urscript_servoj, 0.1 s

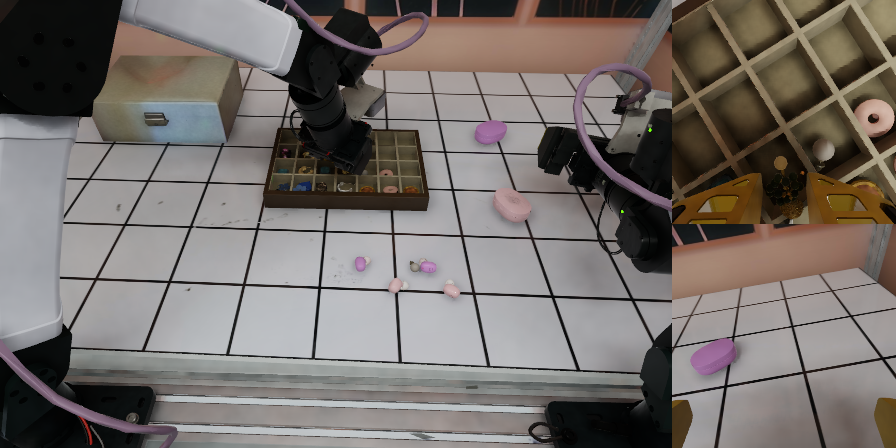R joints -5 90 12 65 2 7, 362 -337 101, 97 -11 -23, -13 -98 -11, 93. L joints -39 118 84 -29 -4 -7, 388 7 46, 39 -23 -89, -51 -86 -1, 18. Camera -151 4 468, 69 3 -72, 3 -100 -1
servoj([-0.0824, 1.5625, 0.2079, 1.1339, 0.0362, 0.1267]) # right
rq_move(0) # right
servoj([-0.6890, 2.0659, 1.4658, -0.5046, -0.0696, -0.1239]) # left
rq_move(207) # left

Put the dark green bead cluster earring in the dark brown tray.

servoj([-0.6874, 2.0592, 1.4675, -0.4938, -0.0701, -0.1289]) # left
rq_move(211) # left
